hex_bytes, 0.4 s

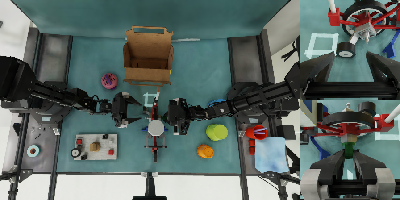R 76 732 76, -63 78 2, 2 0 100, 11. L -55 740 107, 86 51 -1, -2 0 -100, 54. Camera 784, 0 98 21, 100 0 0

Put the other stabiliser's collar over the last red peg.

800800800800800800FFF8057FA8027FD7FF809323
